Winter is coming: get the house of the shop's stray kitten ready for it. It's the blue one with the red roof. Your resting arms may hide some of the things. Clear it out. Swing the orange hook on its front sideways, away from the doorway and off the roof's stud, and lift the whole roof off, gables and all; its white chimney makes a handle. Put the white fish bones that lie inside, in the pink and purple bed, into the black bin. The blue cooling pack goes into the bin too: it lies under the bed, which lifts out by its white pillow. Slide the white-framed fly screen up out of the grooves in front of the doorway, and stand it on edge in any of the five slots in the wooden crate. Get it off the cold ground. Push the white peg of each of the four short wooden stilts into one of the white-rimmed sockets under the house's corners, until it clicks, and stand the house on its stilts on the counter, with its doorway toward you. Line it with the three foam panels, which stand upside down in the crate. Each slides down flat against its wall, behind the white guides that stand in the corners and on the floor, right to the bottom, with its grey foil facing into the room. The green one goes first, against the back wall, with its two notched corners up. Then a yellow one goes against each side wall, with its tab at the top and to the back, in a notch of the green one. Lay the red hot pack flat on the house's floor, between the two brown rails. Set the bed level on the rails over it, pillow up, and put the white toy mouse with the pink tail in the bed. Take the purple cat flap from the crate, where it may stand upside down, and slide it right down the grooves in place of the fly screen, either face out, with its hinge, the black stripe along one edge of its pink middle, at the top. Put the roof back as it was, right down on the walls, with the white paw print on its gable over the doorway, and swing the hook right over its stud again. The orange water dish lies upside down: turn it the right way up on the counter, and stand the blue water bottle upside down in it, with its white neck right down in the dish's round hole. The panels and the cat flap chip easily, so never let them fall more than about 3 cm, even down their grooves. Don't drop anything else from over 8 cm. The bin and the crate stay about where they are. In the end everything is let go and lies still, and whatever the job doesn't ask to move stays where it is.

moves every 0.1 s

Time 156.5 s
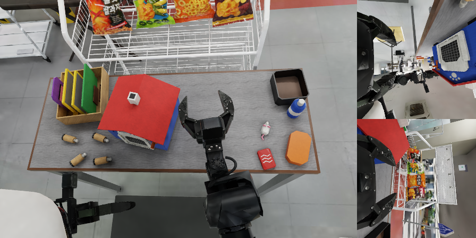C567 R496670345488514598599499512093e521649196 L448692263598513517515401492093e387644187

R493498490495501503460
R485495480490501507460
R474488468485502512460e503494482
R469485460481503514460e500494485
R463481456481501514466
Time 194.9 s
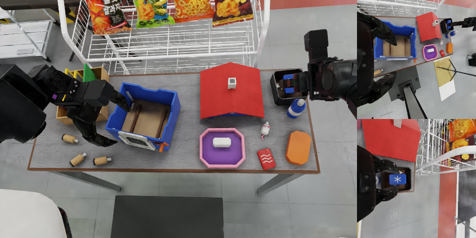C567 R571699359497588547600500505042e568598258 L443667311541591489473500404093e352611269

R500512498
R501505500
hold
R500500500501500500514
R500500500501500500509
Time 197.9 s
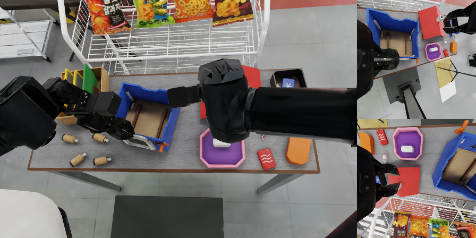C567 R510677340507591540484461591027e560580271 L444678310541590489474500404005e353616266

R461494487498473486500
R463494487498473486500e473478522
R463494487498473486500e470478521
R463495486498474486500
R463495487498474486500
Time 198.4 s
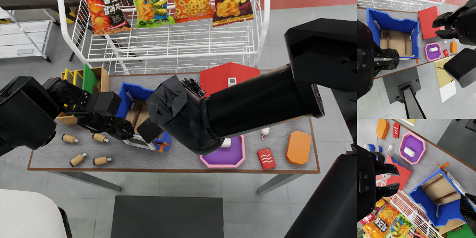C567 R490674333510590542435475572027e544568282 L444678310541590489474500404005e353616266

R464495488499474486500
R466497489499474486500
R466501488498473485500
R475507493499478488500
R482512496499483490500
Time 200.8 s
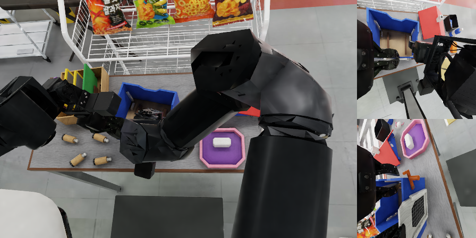C567 R471694327513588545404500527027e520575291 L444678310541590489474500404005e353616266

R500507500e508515499
R500505500
R499502500
R500500501501500500473
R500500501501500500473
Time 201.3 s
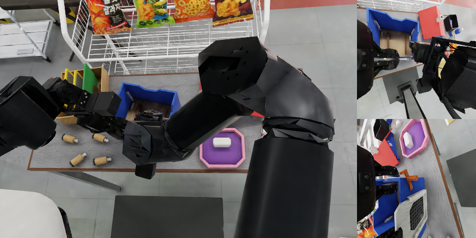C567 R471695328513588545404500527012e522579291 L444678310541590489474500403005e353616266

R500501499500500500483e506506499
R500501499500500500495e506506499
R500501499500500501495
R500501499500500500495
hold
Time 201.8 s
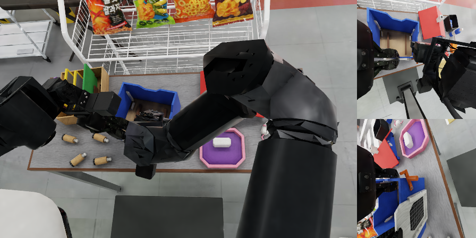C567 R471695328513588546404500527006e523580291 L444678310541590489474500403005e353616266

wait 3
L500491500
L500482500
L502468500
L502460500
Re507506498 L503457500
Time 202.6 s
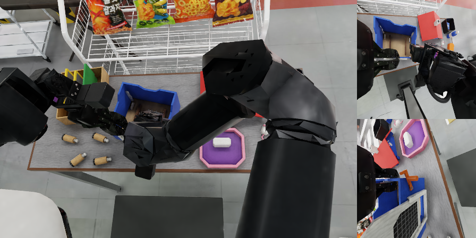C567 R471695327513588546404500527006e523580291 L443669310541591489475499403005e352613268

Re508507498 L503457500
L503456501
L503455500
L497462506502495496496
L492470511503489492496
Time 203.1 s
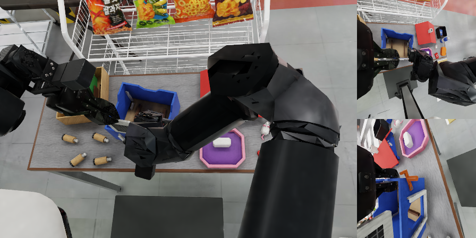C567 R471695327513588546404500527006e525582290 L442648312544589492480501402005e351607270

L481485517502481488496
Re507506498 L477495519502476484496
Re508507498 L473500519502474484496
L474500517502475484496
L475502519501474486496
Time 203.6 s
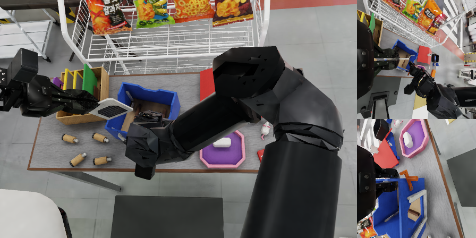C567 R471695327513588546404500527006e526584290 L428646323562575521526506404005e345621252

L477504520500474487496
L480504521499474490496
L480506523497474493496
L484506526498476495496
L493501516498485498496
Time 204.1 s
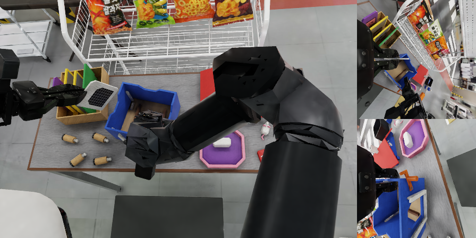C567 R471695327513588546404500527006e527584290 L417650335555569547566498425005e355634244

Re506505498 L494503516496484499496e477475516
R501493499498501501495e511501497 L488508526492475502496e476467531
R502486497497502503495 L479509535489465504496e491470541
R501479493494506509495 L475508541485458505496e504472549
R501476489490510515495 L471507545482451507496e510470554
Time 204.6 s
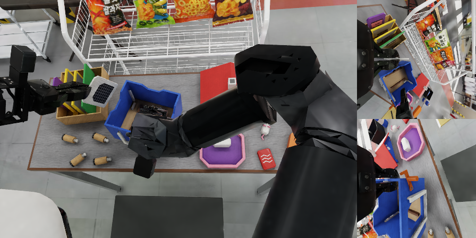C567 R472691324508593537406495534006e535583287 L415659343543573553580496440005e354631249

R501475489489512518495 L469508549479446508496e514467559
R500476489488513518495 L465511551475441509496e520464563
R499480488487513518495 L460514547473442510496e521462562
R498482488488513519495 L457518540471444511496e522460560
R499486487488513519495 L458520527472453511496e518463551
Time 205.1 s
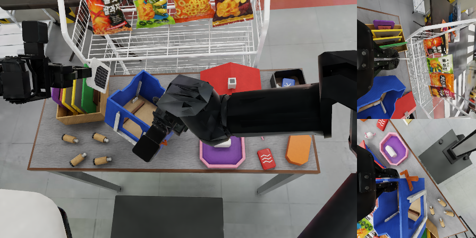C567 R473682315483598513422479559006e555583275 L410662360514582556598494484005e359625262

R499489487487513518495 L465518515476465510496e514468539
R499492488487513518495 L481508505486482506496e505477523
R499494489488513518495 L499497503498497501496
R499496488487514518495 L503496502
R498497488487514517495 L503497502
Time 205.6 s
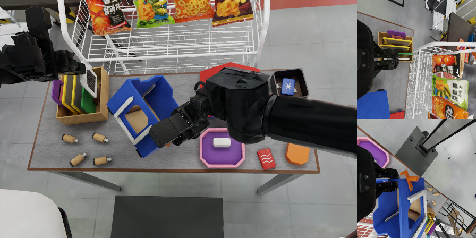C567 R472680306452588496448476582006e567588263 L402666362496591542600500508005e361617271

R498500489487513517495 L504497502e492490503
R498502488487513518495 L504497502e490487503
R499506489487514517495 L501495502
R499508489486514517495 L503496501
R498511489486513517495 L504496501
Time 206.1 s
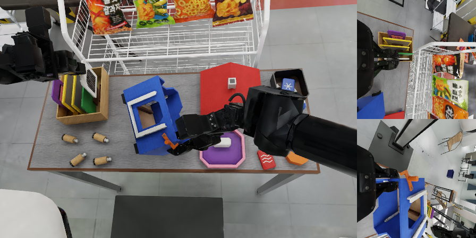C567 R469681300425565491477487596006e571594254 L402666363496591542600500508005e358614271

R499514491487513517495 L504496501e494491503
R500517491488511514495e498524490 L504497501e493489503
R500519491490509511495e496524492 L502496502
R498514496495505507495 L504496502
R499513499498502502495 L504496502
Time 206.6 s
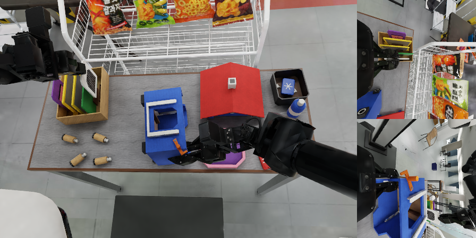C567 R469689295412548494493500600006e570604251 L402666363496591542600500508005e356612272

R499507502 L504496502e496491503
R499503502 L504497501e494490503
R500502502 L502496501
L504496501
L504496502
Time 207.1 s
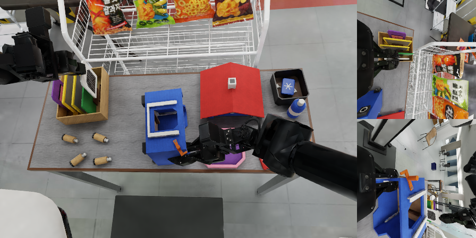C567 R469691296412547494493501600006e569605252 L402666362496591542600500508005e355610272

L504496502
L503498501
L503498501
L503498501
L503498501
L503498501
L503498501
L503499500
L502499500
hold
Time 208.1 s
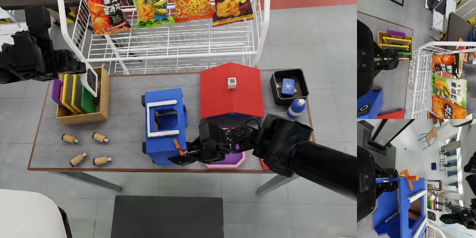C567 R469691296412547494493500600006e569605252 L403665363497590543600500508005e355609272

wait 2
L502502498
L502504497
L502505496
L500506498
L499507499e496495501
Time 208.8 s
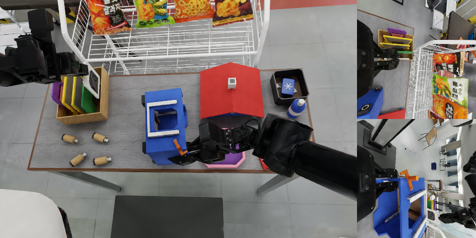C567 R469691296412547494493500600006e569605252 L404667362498590543600499507005e355610271

L498507500e496493501
L497506500
L498506500
L498506500
L498507499
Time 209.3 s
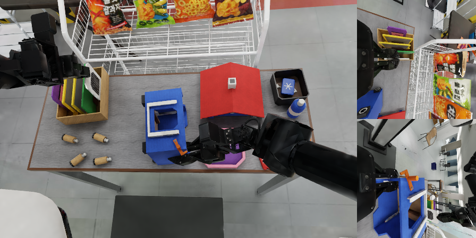C567 R469691296412547494493500600006e569605252 L404670362498590543600499507005e354609271

L498508500
L499508499
L499507499e498496501
L500507500e498496501
L497505500
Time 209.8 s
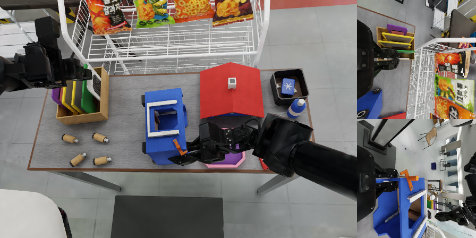C567 R469691296412547494493500600006e569605252 L405673362498590543600499507005e353609271

L497506500
L498508500
L498509499
L499508499
L500507500
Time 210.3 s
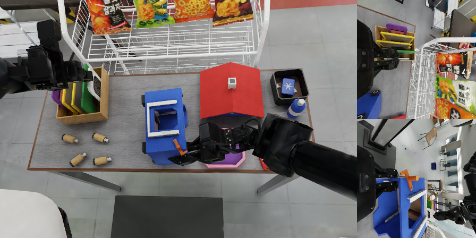C567 R469691296412547494493500600006e569605252 L404676362497590543600499507005e353610271

L500507499
L500508499
L500508499
L500508499
L500508500
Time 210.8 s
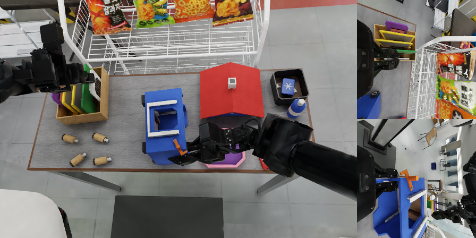C567 R469691296412547494494500600006e569605252 L404679362497590543600499507005e354611271

L500508500
L500507499
L500505499
L500503499
hold
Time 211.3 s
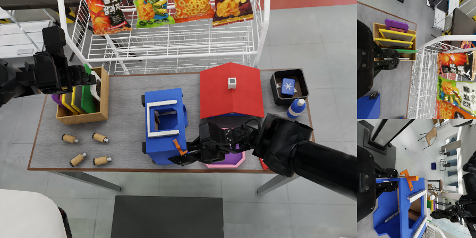C567 R469691296412547494494500600006e569605252 L404681362497590543600499507005e354611271

hold
hold
L500501500500500501516
L500500500500500501516
L499499500500500500513
L498499500500500500505
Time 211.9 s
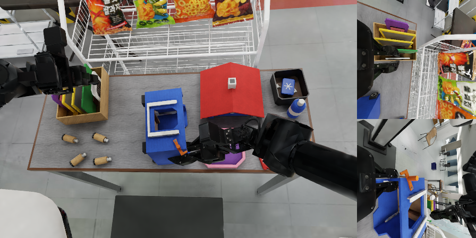C567 R469691296412547494494500600006e569605252 L404682362497590543600500507018e354611270

L498489500
L499479500
L499478489502508499521
L498483476503516498521
L495493464503521499516
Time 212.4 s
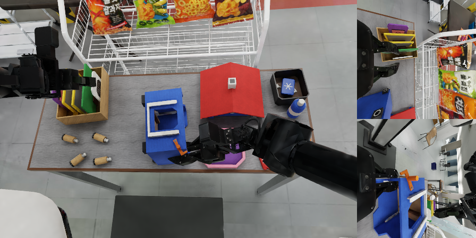C567 R469691296412547494494500600006e569605252 L405674354507589545599497490036e347608266

L496497458503525498506
L496502456503526498500
L494504458504525499500
L496509458503526499500
L496512458503526499500e478490468
